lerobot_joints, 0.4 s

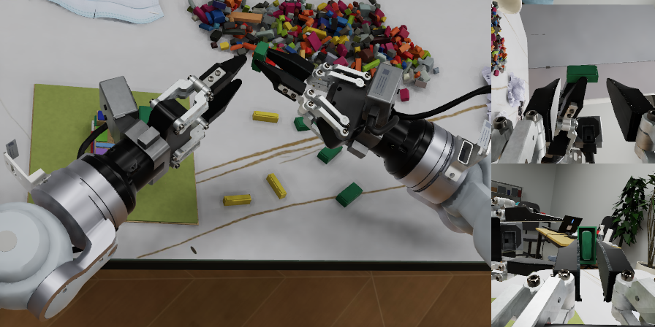R joints 29 26 -95 64 119 46 -75, 591 -297 187, 44 86 24, 86 -49 17, 16. L joints 19 -82 29 -92 -125 -12 -8, 573 -261 181, 63 -76 17, -11 13 98, 43. Camera -15 -13 854, 55 -28 -78, -16 -96 23
{"right_j1.pos": 29.2, "right_j2.pos": 26.2, "right_j3.pos": -94.9, "right_j4.pos": 63.9, "right_j5.pos": 119.3, "right_j6.pos": 46.3, "right_j7.pos": -74.8, "right_grip.pos": 16, "left_j1.pos": 19.2, "left_j2.pos": -82.3, "left_j3.pos": 29.3, "left_j4.pos": -91.8, "left_j5.pos": -125.0, "left_j6.pos": -12.4, "left_j7.pos": -8.4, "left_grip.pos": 44}

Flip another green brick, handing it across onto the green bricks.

{"right_j1.pos": 27.0, "right_j2.pos": 25.7, "right_j3.pos": -91.0, "right_j4.pos": 63.8, "right_j5.pos": 116.8, "right_j6.pos": 45.1, "right_j7.pos": -74.1, "right_grip.pos": 0, "left_j1.pos": 16.3, "left_j2.pos": -84.6, "left_j3.pos": 30.8, "left_j4.pos": -87.6, "left_j5.pos": -126.8, "left_j6.pos": -12.8, "left_j7.pos": -7.0, "left_grip.pos": 46}
